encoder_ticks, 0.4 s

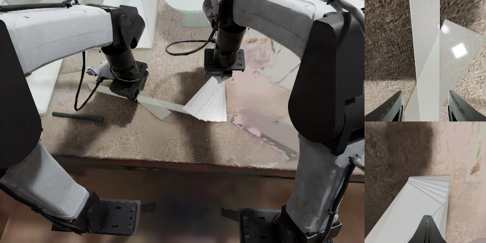R joints 22 125 102 -68 0 21, 388 -73 49, 0 -1 -100, 1 -100 1, 0. L joints -11 108 75 -57 0 -87, 332 170 39, -1 1 -100, 97 -24 -1, 40. Camera 46 4 525, 39 5 -92, 6 -100 -3
2297,3468,3209,1280,2050,2290,0,1926,3277,2899,1396,2046,1063,40

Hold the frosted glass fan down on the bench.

2297,3473,3217,1277,2049,2290,0,1926,3278,2907,1395,2047,1059,40
